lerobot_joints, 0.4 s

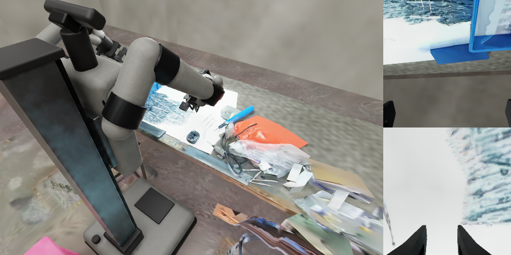R joints -48 15 -59 -67 -62 -43 -61, 483 -19 55, 10 0 -99, 3 100 1, 25. L joints 51 78 114 -141 18 -68 -87, 276 249 362, 57 1 -82, 1 100 2, 89. Camera -274 -513 775, 60 41 -69, 57 -82 0
{"right_j1.pos": -47.6, "right_j2.pos": 14.5, "right_j3.pos": -58.9, "right_j4.pos": -66.8, "right_j5.pos": -62.4, "right_j6.pos": -42.9, "right_j7.pos": -60.8, "right_grip.pos": 28, "left_j1.pos": 51.4, "left_j2.pos": 78.2, "left_j3.pos": 113.8, "left_j4.pos": -141.1, "left_j5.pos": 18.0, "left_j6.pos": -68.2, "left_j7.pos": -87.3, "left_grip.pos": 99}

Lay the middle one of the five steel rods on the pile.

{"right_j1.pos": -48.2, "right_j2.pos": 15.7, "right_j3.pos": -56.7, "right_j4.pos": -63.4, "right_j5.pos": -64.0, "right_j6.pos": -46.7, "right_j7.pos": -58.0, "right_grip.pos": 30, "left_j1.pos": 51.4, "left_j2.pos": 78.2, "left_j3.pos": 113.8, "left_j4.pos": -141.1, "left_j5.pos": 18.0, "left_j6.pos": -68.2, "left_j7.pos": -87.3, "left_grip.pos": 99}
